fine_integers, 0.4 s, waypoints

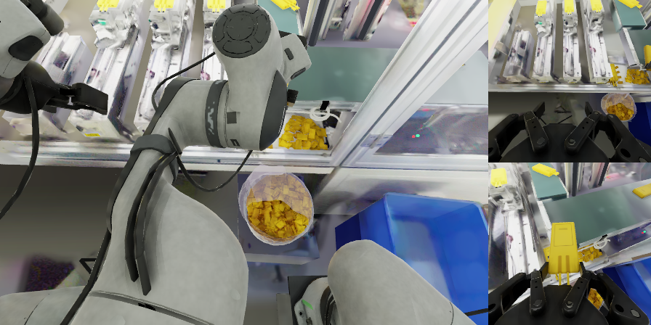R 483 -86 269, 50 -23 -83, -39 -92 2, 69. L 349 290 381, 46 1 -89, -3 -100 -3, 88. Camera 49 0 719, 48 -3 -88, -2 -100 2
48316,-8563,26940,28255,-5634,8494,6934,34949,28956,38106,-30290,557,-7440,8840

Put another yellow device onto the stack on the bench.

40278,-2570,25585,29069,-4279,8343,5513,34946,28955,38105,-30291,557,-7438,8840
